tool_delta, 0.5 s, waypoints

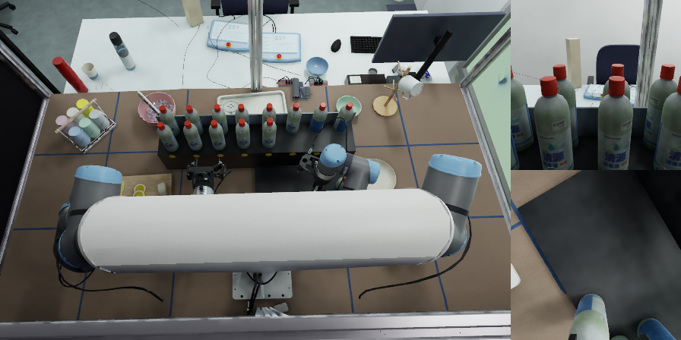R 244 1226 439, 0 100 0, 50 0 87, 57. L -207 1156 538, -2 35 94, 100 0 2, 87. Camera 1496, -1 92 39, 100 1 0

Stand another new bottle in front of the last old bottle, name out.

R449479521501501499501 L500500500500500500501
